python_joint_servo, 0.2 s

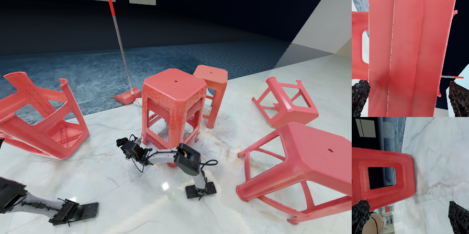R joints 63 113 75 17 16 94, 300 132 182, 66 67 -34, -21 -27 -94, 94. L joints 64 99 88 -9 67 -75, 330 692 353, 99 -8 -13, 14 5 99, 93. Camera -135 -100 879, 68 -17 -72, -17 -98 8
right.servo_j([1.107, 1.974, 1.310, 0.303, 0.280, 1.646])
right.gripper.move(0.094)
left.servo_j([1.124, 1.725, 1.535, -0.157, 1.177, -1.303])
left.gripper.move(0.093)

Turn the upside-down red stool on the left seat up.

left.servo_j([1.122, 1.738, 1.437, 0.006, 1.174, -1.387])
left.gripper.move(0.094)
